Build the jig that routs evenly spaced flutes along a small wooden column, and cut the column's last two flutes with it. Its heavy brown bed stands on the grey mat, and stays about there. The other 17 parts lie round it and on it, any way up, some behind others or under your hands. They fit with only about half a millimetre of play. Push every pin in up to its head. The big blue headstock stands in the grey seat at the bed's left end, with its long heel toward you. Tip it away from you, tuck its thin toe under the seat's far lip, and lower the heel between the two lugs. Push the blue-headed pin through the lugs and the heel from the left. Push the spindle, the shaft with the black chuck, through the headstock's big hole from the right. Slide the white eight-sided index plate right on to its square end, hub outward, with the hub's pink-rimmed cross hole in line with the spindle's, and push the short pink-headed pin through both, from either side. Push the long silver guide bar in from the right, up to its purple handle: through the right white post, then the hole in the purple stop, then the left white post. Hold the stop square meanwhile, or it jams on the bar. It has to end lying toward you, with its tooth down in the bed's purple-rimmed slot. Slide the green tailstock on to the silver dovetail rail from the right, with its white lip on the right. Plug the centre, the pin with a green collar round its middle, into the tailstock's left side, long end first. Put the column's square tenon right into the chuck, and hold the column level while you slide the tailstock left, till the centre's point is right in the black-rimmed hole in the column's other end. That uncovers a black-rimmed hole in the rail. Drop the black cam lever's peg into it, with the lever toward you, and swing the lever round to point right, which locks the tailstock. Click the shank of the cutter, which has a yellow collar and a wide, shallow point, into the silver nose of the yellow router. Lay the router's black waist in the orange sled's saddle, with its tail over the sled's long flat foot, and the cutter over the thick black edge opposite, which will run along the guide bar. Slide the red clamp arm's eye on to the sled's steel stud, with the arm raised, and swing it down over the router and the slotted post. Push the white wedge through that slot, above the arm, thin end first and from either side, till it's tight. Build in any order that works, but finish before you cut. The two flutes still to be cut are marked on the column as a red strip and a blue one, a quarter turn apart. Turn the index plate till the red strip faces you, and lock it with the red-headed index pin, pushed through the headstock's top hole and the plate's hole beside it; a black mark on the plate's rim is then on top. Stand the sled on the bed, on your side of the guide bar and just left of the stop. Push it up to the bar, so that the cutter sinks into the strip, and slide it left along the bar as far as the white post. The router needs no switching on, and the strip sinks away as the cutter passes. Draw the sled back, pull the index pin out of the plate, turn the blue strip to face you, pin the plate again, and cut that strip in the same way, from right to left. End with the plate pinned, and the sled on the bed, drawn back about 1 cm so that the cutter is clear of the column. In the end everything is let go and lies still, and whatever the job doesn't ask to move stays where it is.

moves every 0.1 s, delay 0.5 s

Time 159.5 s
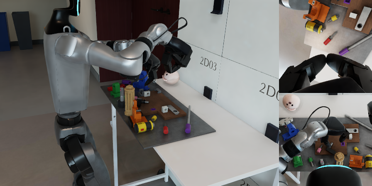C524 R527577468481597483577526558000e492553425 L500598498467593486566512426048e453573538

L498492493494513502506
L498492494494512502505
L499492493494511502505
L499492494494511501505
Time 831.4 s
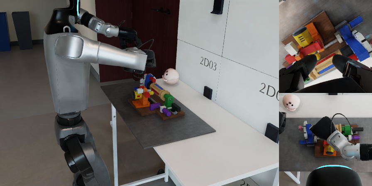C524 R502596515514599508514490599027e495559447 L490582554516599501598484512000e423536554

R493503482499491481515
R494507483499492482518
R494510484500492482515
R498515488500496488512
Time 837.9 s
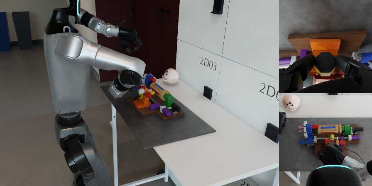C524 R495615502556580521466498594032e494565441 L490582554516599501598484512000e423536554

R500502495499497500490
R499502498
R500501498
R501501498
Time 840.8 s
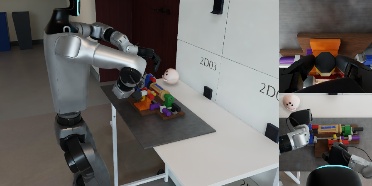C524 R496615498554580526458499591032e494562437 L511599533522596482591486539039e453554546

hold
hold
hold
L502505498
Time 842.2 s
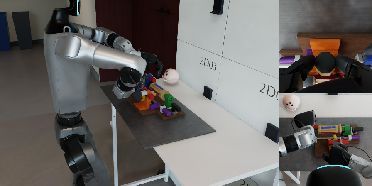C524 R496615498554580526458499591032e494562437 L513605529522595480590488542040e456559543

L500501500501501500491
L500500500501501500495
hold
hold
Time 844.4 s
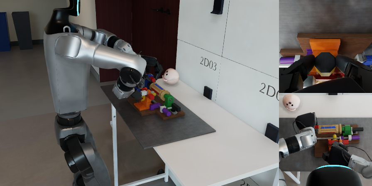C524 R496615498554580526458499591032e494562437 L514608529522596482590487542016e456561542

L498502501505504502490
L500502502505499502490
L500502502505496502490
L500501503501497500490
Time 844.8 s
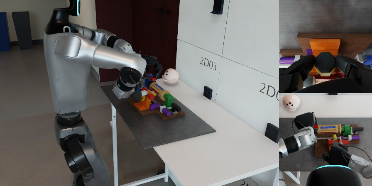C524 R496615498554580526458499591032e494562437 L513607529523595479590487542016e456560543

L499500503497498499490
L499500502497500499490
L499501502
L499502503
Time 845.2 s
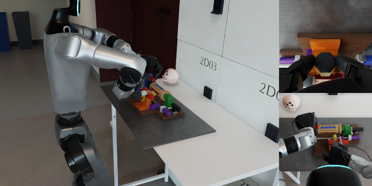C524 R496615498554580526458499591032e494562437 L513607529522596482591487539016e456560543

L499502503
L499501503
L499501503
L499501502
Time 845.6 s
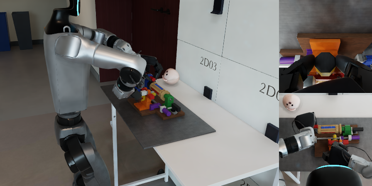C524 R496615498554580526458499591032e494562437 L513607530522596481590487541016e456560543

L499501502
L499501502
L499501502
L499501502
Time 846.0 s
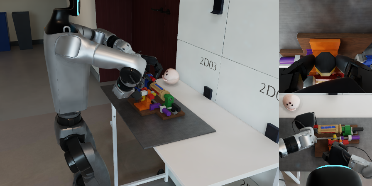C524 R496615498554580526458499591032e494562437 L513607530522595480590487541015e456560543

hold
L499501501500499500523
L499501501500500500523
L499501501500500501519
L502499495499501500513
L502500494499502500509
L502499495499501500507
L502498497499501499506
L501499498500500500505
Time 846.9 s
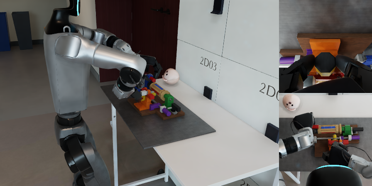C524 R496615498554580526458499591032e494562437 L513607532523596483590486542025e455561543

L500499499500500500505
L500499500500500500505
L500500500499500500505
hold
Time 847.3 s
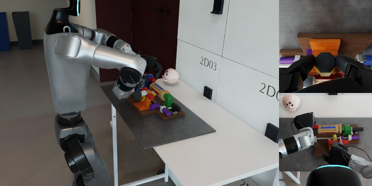C524 R496615498554580526458499591032e494562437 L513608531522596482590487541029e455561543

hold
hold
hold
R503500500
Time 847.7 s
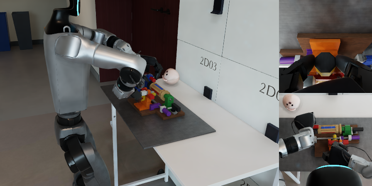C524 R496615498554580526458499591032e494562437 L513608530522596482590487541030e456560543

R506501501499500499490
R507500502
R508500502
R508500502
R508500502
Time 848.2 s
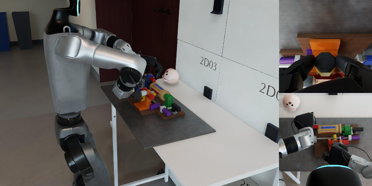C524 R496615498554580526458499591032e494562437 L513608530522596481590487541030e455560543

R507500501
R505500501
R504500500
R503500500
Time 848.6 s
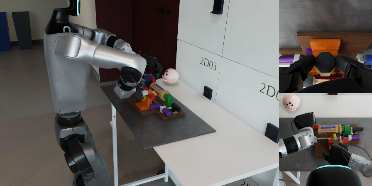C524 R498615499554580526457499590032e494562437 L513608530522596481590487541030e455560543

R503500500
R503500500
R503500500
R502500500
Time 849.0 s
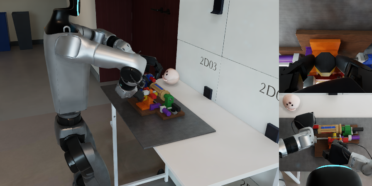C524 R499615499553580526457499590032e494561437 L513608530522596481590487541030e455560543

R502500500
R502500500
R502500500
R502500500
R502500500
R502500500
R502500500
R502500500
R501500502
R500500503
R499499505
R498499506
R497499508
R497499509
R496499511
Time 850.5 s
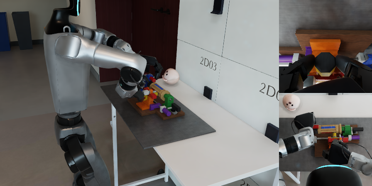C524 R499615500554580526458499591032e495561437 L513607530522596481590487541030e455560543

R494498512
R493497513502497500490
R493497512502498500490
R493497512
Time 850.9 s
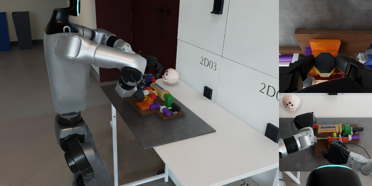C524 R499616500555581523459501591033e495562439 L513607530522596481590487541030e455560543

R493497513
R494497510
R494497509
R494497510
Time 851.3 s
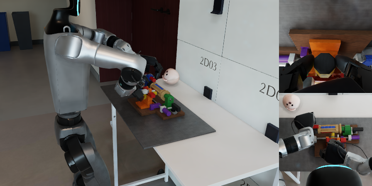C524 R498616503555581523459501591033e495563441 L513607530522596481590487541030e455560543

R495497509
R495497508502497500490
R496497504
R496497504
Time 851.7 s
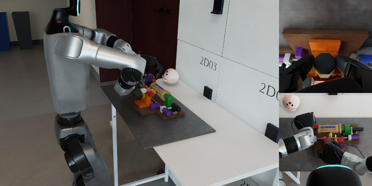C524 R497616505555580523460501591033e494564443 L513607530522596481590487541030e455560543

R496497504
R496497504
R496497504
R497498503
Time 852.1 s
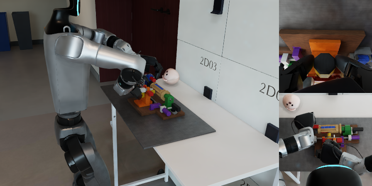C524 R496616507555580523460501591033e494564444 L513607530522596481590487541030e455560543

R498498502
R499498502
hold
hold
hold
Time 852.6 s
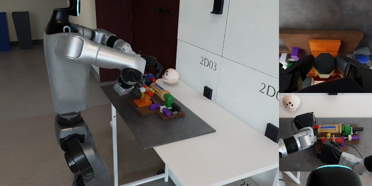C524 R496616507554580524458501591033e494564444 L513607530522596481590487541031e455560543

hold
R499500502
R498500505
R497500507
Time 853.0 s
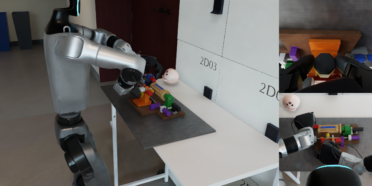C524 R495615508554580525457500590033e494564445 L513607530522596481590487541031e455560543

R498501507
R499501506
R500501506
R500501505
R500501505
R499501505
R499501505
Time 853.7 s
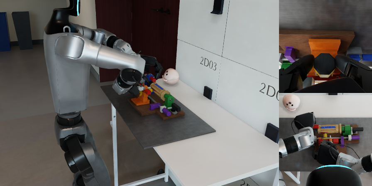C524 R494615510554580526457500590033e494565446 L513607530522596481590487541031e455560543

R500501503
R502501501
R502501500
R501501500
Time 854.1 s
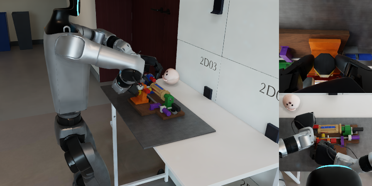C524 R493615513554580527456500590033e494565448 L513607530522596481590487541031e455560543

hold
hold
hold
hold
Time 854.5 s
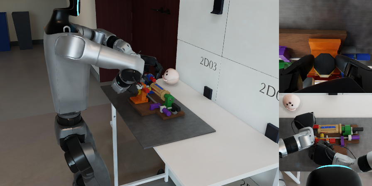C524 R492615514554580526457500590033e493566449 L513607530522596481590487541031e455560543

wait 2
R500502500
R500502501
R500503501500500499490
R499503501
R499502500
hold
R498501500
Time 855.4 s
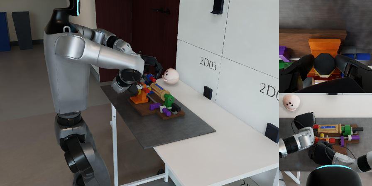C524 R493615514555580526458500591033e493566450 L513607530522596481590487541031e455560543

R498501500
hold
hold
hold
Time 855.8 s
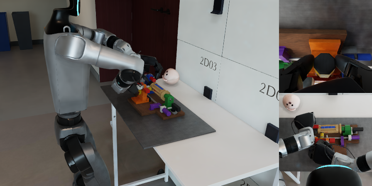C524 R493616514555580525458500591033e493566450 L513607530522596481590487541031e455560543

R497501496
R494500491
R496500485
R502500481
R508500478
R509500477
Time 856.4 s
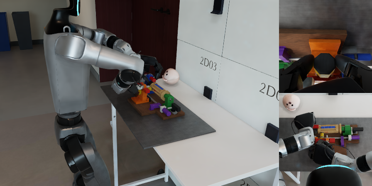C524 R493616514556579526458500591033e493566450 L513607530522596481590487541031e455560543

R509500480
R508500484
R506500491
R506500496
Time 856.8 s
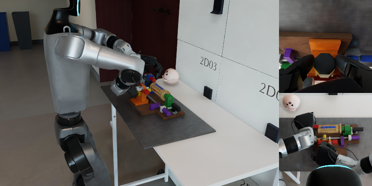C524 R493616509555579526457500590033e494566446 L513607530522596481590487541031e455560543

R507500499
R510500499
R508500501
R505500502
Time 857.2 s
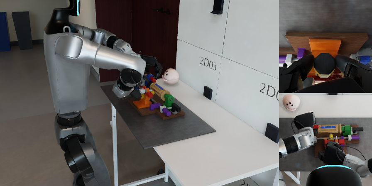C524 R496616503555579526457500590033e494564441 L513607530522596481590487541031e455560543

R503500504
R501500505
R499500507
R498500508
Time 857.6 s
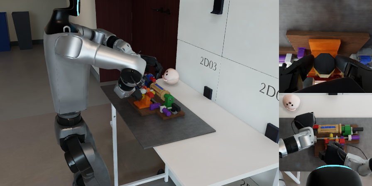C524 R497616503555579528455500589033e494563440 L513607530522596481590487541031e455560543

R498500508
R498500508
R498500508
R498501508
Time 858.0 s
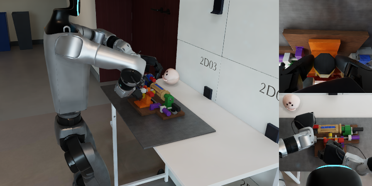C524 R497616505555579527456500590033e494564442 L513607530522596481590487541031e455560543

R498501508
R498501508
R498501507
R498500507
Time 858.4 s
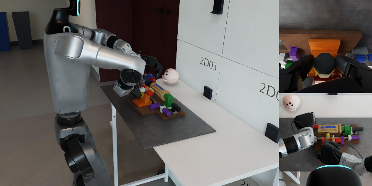C524 R495616508555579527457500590033e494565445 L513607530522596481590487541031e455560543

R498501505
R498501505
R498501506
R499501505
